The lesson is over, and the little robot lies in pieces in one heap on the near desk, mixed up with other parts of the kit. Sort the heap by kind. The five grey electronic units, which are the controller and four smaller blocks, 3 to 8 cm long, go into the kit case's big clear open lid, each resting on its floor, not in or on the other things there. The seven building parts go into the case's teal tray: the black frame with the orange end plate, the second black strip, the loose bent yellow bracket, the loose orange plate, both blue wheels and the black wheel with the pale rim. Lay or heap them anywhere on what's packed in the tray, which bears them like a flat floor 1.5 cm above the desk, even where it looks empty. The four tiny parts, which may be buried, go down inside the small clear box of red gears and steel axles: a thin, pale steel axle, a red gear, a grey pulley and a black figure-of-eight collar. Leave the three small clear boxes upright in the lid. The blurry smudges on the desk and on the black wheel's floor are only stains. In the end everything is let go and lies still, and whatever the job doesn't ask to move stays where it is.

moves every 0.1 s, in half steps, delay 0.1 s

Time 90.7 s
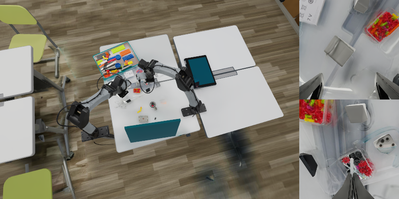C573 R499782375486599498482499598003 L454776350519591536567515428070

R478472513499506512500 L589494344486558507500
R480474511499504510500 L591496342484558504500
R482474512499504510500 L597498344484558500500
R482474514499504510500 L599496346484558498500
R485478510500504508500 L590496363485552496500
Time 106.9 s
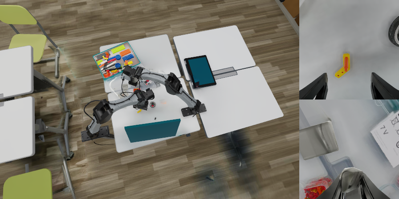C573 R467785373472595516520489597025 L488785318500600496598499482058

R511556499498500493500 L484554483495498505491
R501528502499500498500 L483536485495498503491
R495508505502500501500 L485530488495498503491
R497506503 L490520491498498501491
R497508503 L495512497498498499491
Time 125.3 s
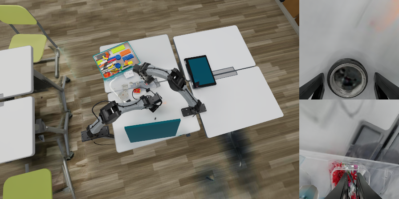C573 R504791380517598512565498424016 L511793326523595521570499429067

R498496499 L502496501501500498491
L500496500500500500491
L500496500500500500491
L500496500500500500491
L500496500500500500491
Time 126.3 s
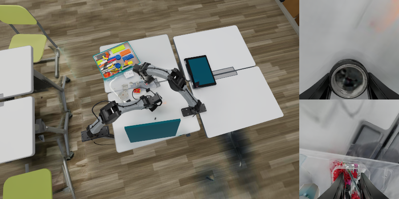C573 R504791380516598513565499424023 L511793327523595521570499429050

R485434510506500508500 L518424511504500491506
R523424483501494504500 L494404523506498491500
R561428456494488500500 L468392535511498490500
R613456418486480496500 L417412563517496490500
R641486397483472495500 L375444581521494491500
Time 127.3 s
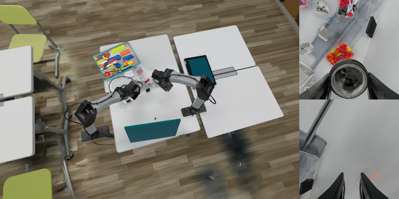C573 R535773352507600507581498441023 L475773350528587542578505438050

R480530311476456504500 L407498639526502495500
R449534319477464502500 L440506650524504494500
R436536326479472501500 L464520658520504495500
R434538352482480497500 L496526673520504493500
R431534372486486498500 L512516681523504490500
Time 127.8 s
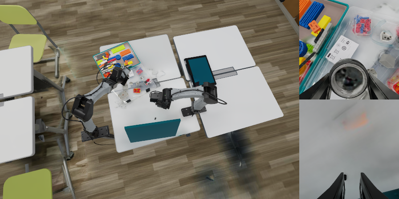C573 R526775315498600495596501472023 L456770383529574560583511445050

R449528412490492497500 L527512685523502490500
R467524437493496494500 L536516685521500489500
R486522467496500493500 L536520667520500489500
R495522480498500493500 L532524643517500490500
R501524488500500492500 L523526599510500492500
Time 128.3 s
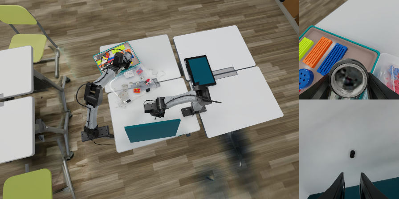C573 R517776301495599490598502478023 L460769420533561573585514450050

R501524490500500492500 L517528569505500495500
R501524490500500492500 L513526537
R501522490500498492500 L509526521
R502518492 L506528510
R500510494 L506532510
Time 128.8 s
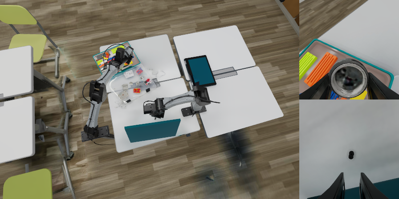C573 R517778300498600491598500478023 L462768431533556576586515451050

R499504498 L506534508
L506534508
L503532505
L503520505
L501502504
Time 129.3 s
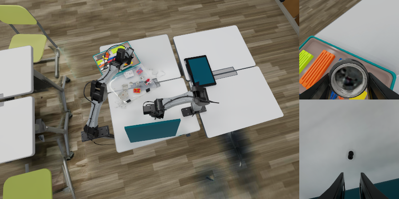C573 R517779300499600490598499478023 L463773431534558574586514450050

L501492504
L499492502
L499494502
L500496500
hold
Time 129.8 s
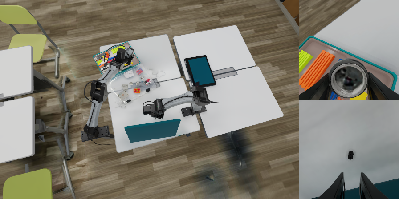C573 R517779300499600490598499478023 L463773432534557574586514450050

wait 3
R505526497501500498506 L498540493496500501500
R510552494501500496506 L495582486491500502500
R520570495500500492500 L493606481488500505500
R534576497502500486500 L492618477484500506500
R532564498501500488500 L493598481486500505500
R528552497503500490500 L493576486491500504500
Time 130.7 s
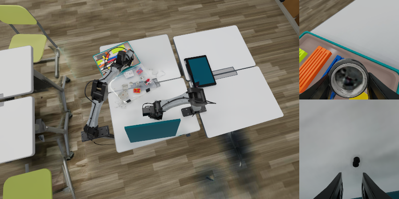C573 R515787299497599490598501479028 L463781431534556575586514450050

R527542499502502492500 L498540493496500501500
R527538501502502492500 L501516498500500500500
R528532503503502490500 L499518498
R528528503503502490500 L498522493
R522520504502502494500 L498524493495502503500
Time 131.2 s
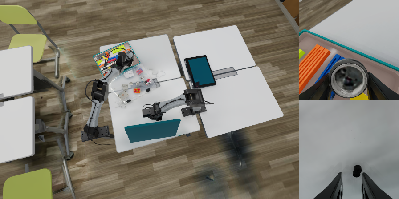C573 R515792298497599490598501479028 L463782432535555576586514451050

R515514504 L498524493495502503500
R517514505 L498524493493500502500
R519512505 L498524493493500502500
R517512505 L498524493495500503500
R517510505 L498520493
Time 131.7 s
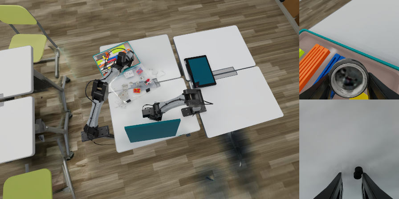C573 R514793298497599490598501479028 L463783432535555576586514450050

R517510505 L497518495
R517510505 L497516495
R517510505 L499514496
R517510505 L499510496
R514508504 L499506498
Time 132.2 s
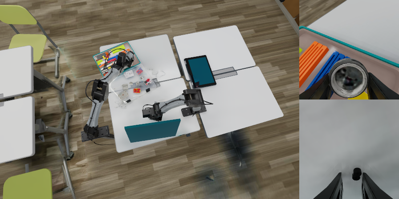C573 R515794298498599490598500479028 L463785432535556575586514450050

R508504502
R504502501
hold
hold
R502502501499500502495 L500498500500500500516
R502502501499500502495 L500498500500500500516
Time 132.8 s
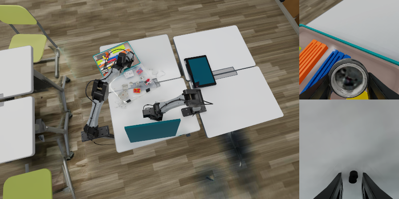C573 R516794298499599490598499478028 L463785431535557575586513450052

R504502501500500500491 L500498500500500500510
R506502502501500498491
R506500502500500500491
R504500501500500500492
R504500501500500500494
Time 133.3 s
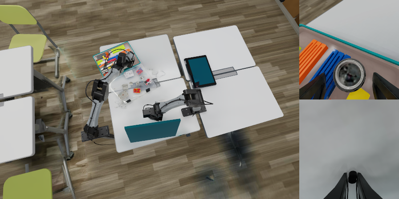C573 R516794298498599490598500478013 L463785431535557575586513450064

R504500501500500500495
R502500501500500500495
R504500501500500500495
R502500501500500500495
R492470500499500504506 L493484488
R480438499498500508500 L488472474498500501500
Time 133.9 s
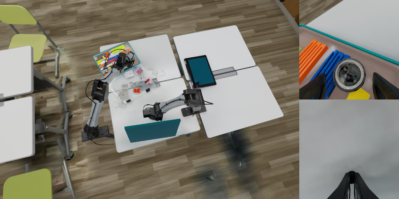C573 R516794298498599490598500478010 L463786431534557574586513450064

R480410528498508506500 L476422456
R465384555497514510500 L469366446501498498500
R440398610497526518500 L435346425488492499500
R425428652499532520500 L406336411480484499500
R424454676499534518500 L385350403471478499500
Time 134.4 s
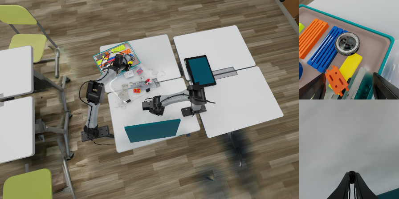C573 R518783310503599490594493465010 L454780416530570565586510450064

R427468681501532513500 L378372399467474500500
R430478684499532510500 L381394396464472503500
R429480690501534511500 L384404393464470505500
R427480696503534513500 L399406411474472505500
R429486698503534513500 L409398437486472507500
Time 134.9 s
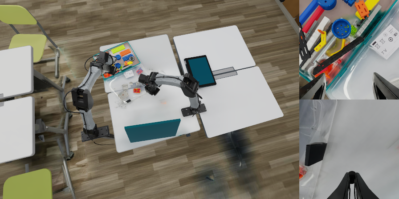C573 R507781350498599489578495437010 L427766389515592536593499464064

R442510656503526511500 L436402467501478504500
R453534614503518511500 L456416486507484504500
R480550551499506504500 L479432501512490503500
R493556513496500499500 L490444508514494502500
R484526504501496504500 L495448511515494500500
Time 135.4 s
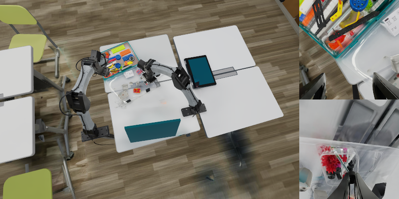C573 R502789374496599488565494424010 L417759380508596526596499473064

R478506505504496509500 L496448509515496500500
R475496508504496509500 L496448509515496500500
R480492505504496507500 L496448509515496500500
R480492505502496507500 L496454507513496499500
R480492505502496507500 L497468505510496501500
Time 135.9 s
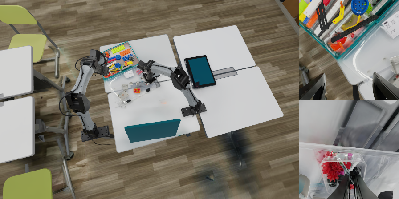C573 R502792374495599488565494424010 L417755381508595530596500474064

R480492505502496507500 L498488501
R480492505502496507500
R482492506504496507500 L502506501
R484492506503496505500 L502506501
R488492505 L502506501
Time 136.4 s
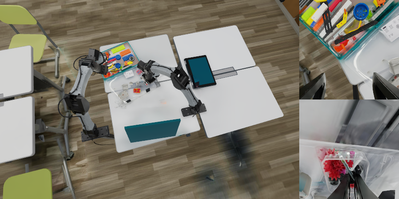C573 R501792374494599489565495424010 L416752382507594533597501475064

R493494504 L502506501
L502506501
L502506501
L502506499
L502506499
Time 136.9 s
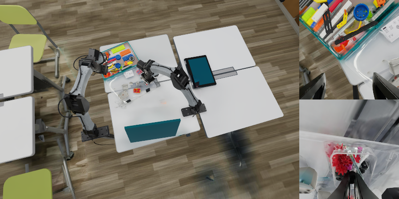C573 R499791375492599490566498425010 L416751382507594533597501475064

L501506498
L501506498
R501500498500500500514 L501506498
R502500499500500500509 L501506498
L501506498
L501506498
L501506498
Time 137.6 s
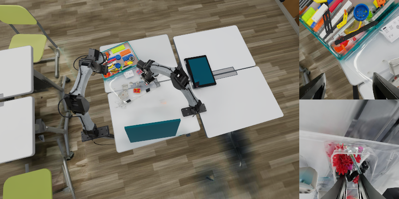C573 R499791375492599490566498425019 L416752382507594533597501475064

L502504499
hold
R495472505503500503500
R487446509506500508500
R493426504508500502500
